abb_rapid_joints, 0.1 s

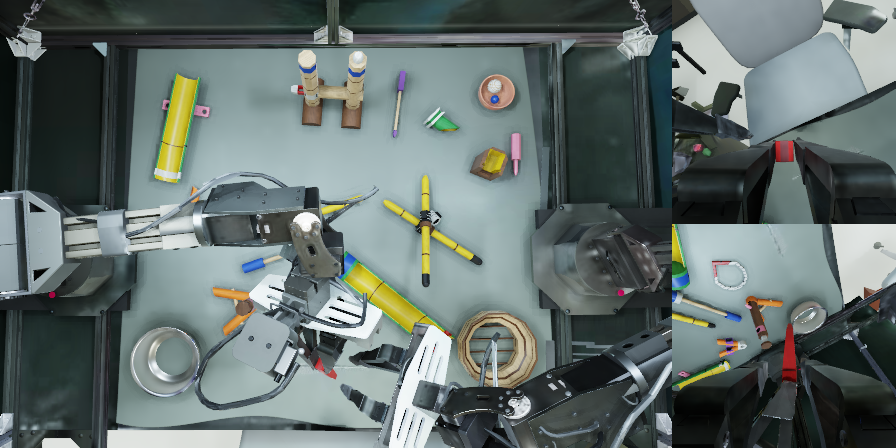R joints 25 -5 5 -20 54 -116, -143 -24 283, -1 63 -78, -86 39 33, 25. L joints 6 18 -20 -54 94 119, -128 13 287, -81 -2 -59, 26 88 -39, 11. Camera 3 -2 854, 7 0 -100, 0 -100 0
T_ROB_R: MoveAbsJ [25.2,-5.2,5.2,-19.7,54.4,-116.3], vmax, fine, tool0;
T_ROB_R: g_MoveTo 25.4;
T_ROB_L: MoveAbsJ [6.4,18.5,-19.7,-54.5,93.7,119.5], vmax, fine, tool0;
T_ROB_L: g_MoveTo 11.2;

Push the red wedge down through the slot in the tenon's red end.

T_ROB_R: MoveAbsJ [26.0,-9.5,6.8,-21.7,58.2,-114.4], vmax, fine, tool0;
T_ROB_R: g_MoveTo 28.9;
T_ROB_L: MoveAbsJ [6.8,18.0,-19.0,-54.5,93.0,119.6], vmax, fine, tool0;
T_ROB_L: g_MoveTo 0.0;
